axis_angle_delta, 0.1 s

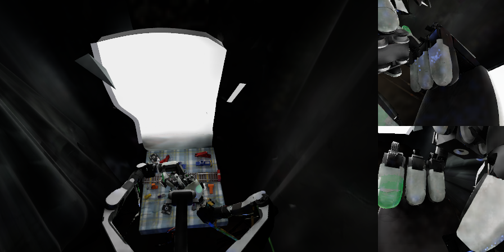R 383 26 220, 30 92 -27, -31 -18 -93, 56, tips 52 118 67, 60 39 74, 27 85 -6, 44 78 -15, 57 75 -29. L 382 26 210, -75 -44 50, 51 -86 0, 52, tips 37 -110 74, 41 -36 82, 19 -77 4, 34 -75 -9, 48 -74 -22. Camera -47 -45 1183, 64 0 -77, -3 -100 -3

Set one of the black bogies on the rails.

right position: 0.0 -0.1 0.1; rotation: 0.42 -0.32 -0.85 0.2; gripper: 4.0
left position: 0.4 0.3 0.3; gripper: 6.6; thumb: -0.1 -0.4 0.0; index: 0.0 0.3 0.1
